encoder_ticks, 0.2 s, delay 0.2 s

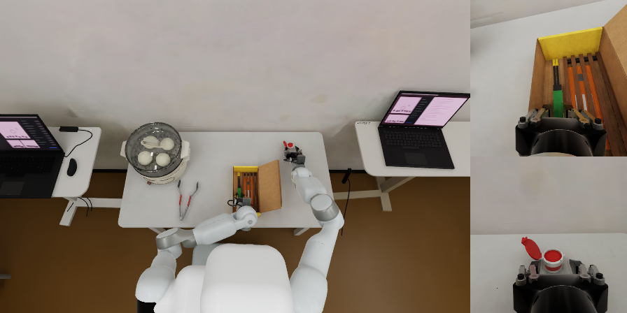R joints 5 61 -96 36 120 13 1, 799 -335 21, 84 4 -53, 4 -100 0, 58. L joints 30 -80 42 -83 -76 22 -79, 491 -27 18, 65 14 -75, 1 -99 -17, 26. Camera 58 -16 1413, 43 1 -90, 3 -100 0
2105,2748,956,2456,3415,2191,2064,58,2391,1140,2526,1107,1183,2302,1151,26

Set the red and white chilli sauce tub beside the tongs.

2082,2785,965,2386,3427,2174,2046,55,2391,1140,2526,1107,1183,2302,1151,26
